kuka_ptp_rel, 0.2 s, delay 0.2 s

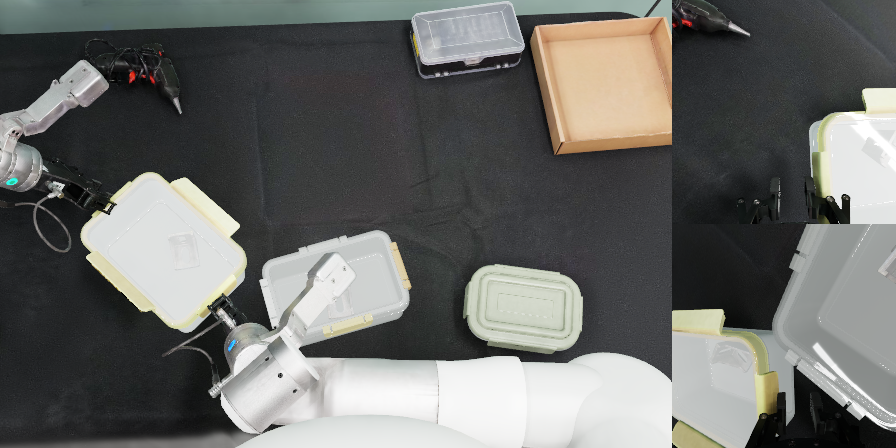R joints 53 4 -87 -91 126 -46 -67, 395 136 57, 53 24 -81, -60 -58 -56, 23. L joints -87 36 119 -40 -67 28 -54, 569 319 64, 18 -38 -91, -70 -70 15, 24. Camera 107 14 1055, 38 -1 -93, -4 -100 0

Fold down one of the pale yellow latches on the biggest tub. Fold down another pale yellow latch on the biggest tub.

R: PTP_REL {A1 2.43, A2 1.32, A3 -0.97, A4 -3.58, A5 1.09, A6 -2.17, A7 -2.06}
R: GRIP(23.6)
L: PTP_REL {A1 -1.32, A2 -0.47, A3 0.44, A4 1.46, A5 0.61, A6 0.43, A7 -2.21}
L: GRIP(24.2)
